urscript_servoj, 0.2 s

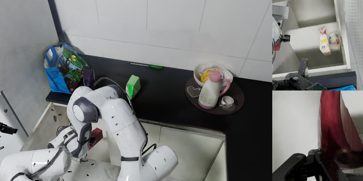R joints 40 51 18 -114 -87 115 155, 412 137 -188, 66 -41 -62, 50 86 -4, 42. L joints 11 -77 57 -163 33 112 47, 206 451 166, 44 -17 -88, 34 94 -1, 88. Camera -384 -193 1058, 70 5 -71, 6 -100 0
servoj([0.6975, 0.8877, 0.3184, -1.9819, -1.5222, 1.9992, 2.7017]) # right
rq_move(133) # right
servoj([0.1867, -1.3500, 0.9962, -2.8509, 0.5824, 1.9601, 0.8276]) # left
rq_move(0) # left

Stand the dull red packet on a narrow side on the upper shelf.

servoj([0.7255, 0.9558, 0.2858, -1.9034, -1.5586, 2.0165, 2.7087]) # right
rq_move(246) # right
